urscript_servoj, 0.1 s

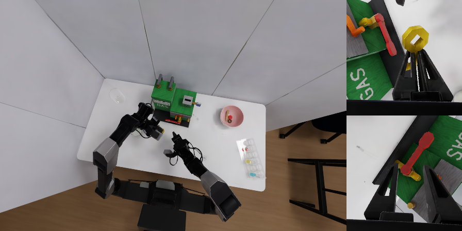R joints 46 115 -60 -17 -10 -95, 359 -7 94, 65 44 -62, 40 50 77, 30. L joints -23 125 -115 59 -28 95, 374 85 143, 7 -55 -83, -83 44 -35, 7. Camera 235 -16 952, 27 4 -96, 16 -99 0
servoj([0.7988, 2.0025, -1.0534, -0.2933, -0.1691, -1.6627]) # right
rq_move(178) # right
servoj([-0.4000, 2.1884, -2.0033, 1.0315, -0.4855, 1.6498]) # left
rq_move(237) # left

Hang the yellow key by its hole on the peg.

servoj([0.7611, 2.0076, -1.1248, -0.1353, -0.1464, -1.5310]) # right
rq_move(176) # right
rq_move(255) # left
